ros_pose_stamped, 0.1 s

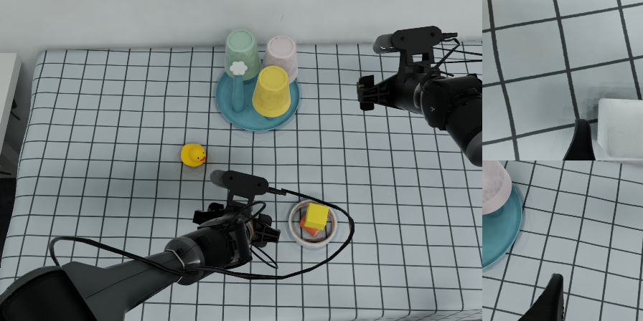R 457 -249 183, 64 6 -77, 9 -100 -1, 82. L 276 12 44, 41 -14 -90, -31 -95 0, 58. Camera 34 29 845, 41 -3 -91, -7 -100 0
right_pose: {position: {x: 0.4565, y: -0.2491, z: 0.1827}, orientation: {x: -0.939, y: -0.041, z: -0.342, w: 0.018}}
right_gripper: {position: 0.0825}
left_pose: {position: {x: 0.2761, y: 0.0117, z: 0.0438}, orientation: {x: 0.963, y: -0.154, z: 0.219, w: 0.036}}
left_gripper: {position: 0.0581}

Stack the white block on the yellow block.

right_gripper: {position: 0.0827}
left_pose: {position: {x: 0.2798, y: 0.0093, z: 0.0319}, orientation: {x: 0.963, y: -0.157, z: 0.214, w: 0.038}}
left_gripper: {position: 0.0590}
